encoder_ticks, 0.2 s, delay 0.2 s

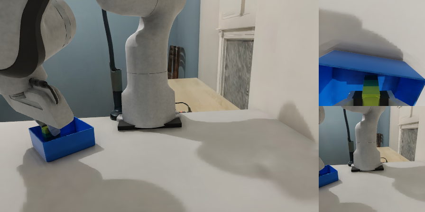R joints -141 -44 109 -163 67 132 -14, 137 -221 49, -23 18 -96, -65 -76 1, 15. Camera 601 -3 233, -95 5 -30, 6 100 -3
444,1543,3290,198,2814,3553,1893,15

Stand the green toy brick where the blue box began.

576,1545,3129,178,2707,3476,1957,6
